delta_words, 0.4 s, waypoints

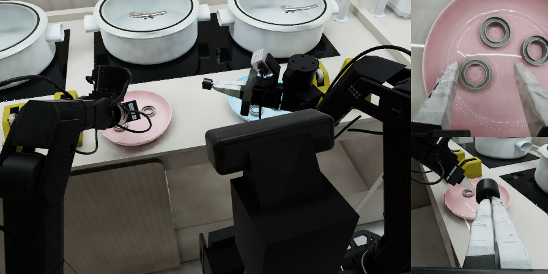R 25 487 555, -97 0 26, 26 0 97, 4. L -218 615 584, -11 72 68, 96 -10 25, 56. Camera 658, 0 77 64, 100 0 0

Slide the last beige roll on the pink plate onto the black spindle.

R right 0 tipaway 0 close 4 L left 6 down 5 near 9 cw 6 tipleft 6 open 1
